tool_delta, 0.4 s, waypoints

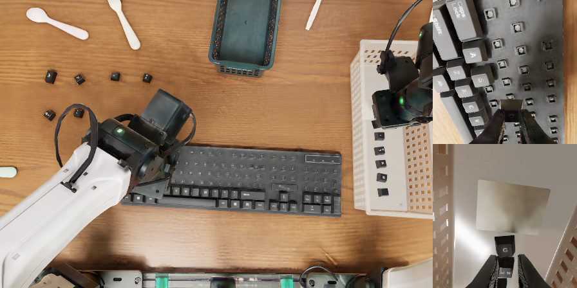R 322 673 196, 2 100 4, 99 -2 13, 16. L -114 657 92, 2 100 6, 27 -7 96, 13. Camera 719, -2 98 21, 100 2 0

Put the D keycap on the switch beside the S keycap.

R500500500500500500501 L502492502498501477495
